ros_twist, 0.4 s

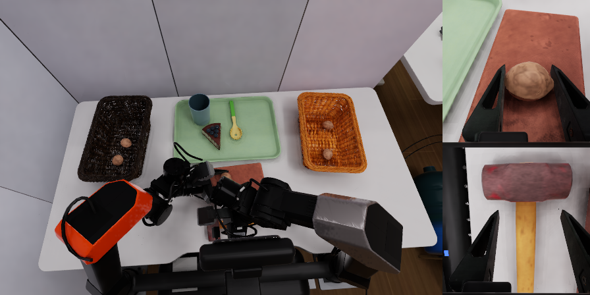R 142 13 66, -2 43 -90, 100 4 -1, 53. L 269 1 62, 22 -93 -29, -97 -23 0, 40. Camera 50 29 766, 42 -3 -91, -7 -100 0

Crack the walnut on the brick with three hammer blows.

right_twist: {linear: {x: 0.001, y: -0.005, z: -0.024}, angular: {x: -0.12, y: -0.02, z: -0.01}}
right_gripper: {position: 0.054}
left_twist: {linear: {x: 0.000, y: 0.001, z: -0.004}, angular: {x: 0.00, y: 0.00, z: 0.00}}
left_gripper: {position: 0.000}
